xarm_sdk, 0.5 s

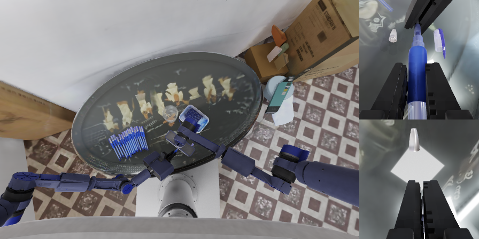R 270 -4 57, -1 0 -100, -59 -81 1, 2. L 223 32 55, 55 -70 -45, -50 -71 49, 10. Base. Head 0 76. Camera 216 0 932, 22 0 -97, 2 -100 0
right.set_servo_cartesian([269.9, -3.9, 56.9, 179.6, 0.4, -36.2])
right.set_gripper_position(17)
left.set_servo_cartesian([223.3, 31.8, 55.2, 132.2, -48.4, 4.1])
left.set_gripper_position(99)
base.move(0.0, 0.0, 0.0)
head.move(0.0, 75.9)

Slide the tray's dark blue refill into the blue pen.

right.set_servo_cartesian([266.1, -1.3, 56.4, 179.6, 0.3, -36.2])
right.set_gripper_position(0)
left.set_servo_cartesian([223.5, 32.1, 54.9, 132.3, -48.3, 4.0])
left.set_gripper_position(0)
